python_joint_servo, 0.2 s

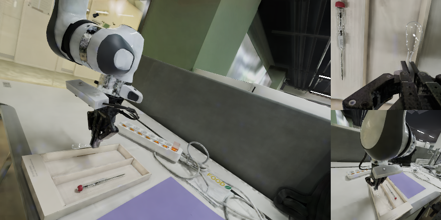R joints 22 18 2 -147 1 165 17, 398 177 57, -2 0 -100, -9 100 0, 8. Camera 123 -220 336, 80 57 -21, 60 -71 37
arm.servo_j([0.381, 0.320, 0.039, -2.573, 0.020, 2.887, 0.292])
arm.gripper.move(0.008)

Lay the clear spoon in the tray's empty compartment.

arm.servo_j([0.375, 0.339, 0.015, -2.620, 0.034, 2.961, 0.328])
arm.gripper.move(0.000)
